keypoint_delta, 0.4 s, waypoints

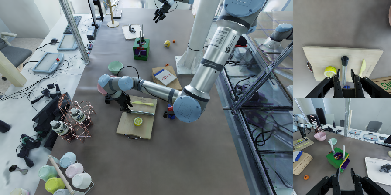R 86 709 1400, -63 71 -32, -44 1 90, 42. L -110 922 571, 42 91 -6, 13 0 99, 42. Camera 1000, 1 81 59, 100 -1 0

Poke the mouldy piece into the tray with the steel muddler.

R500500500502500496498500504 L518537498501500496503500505
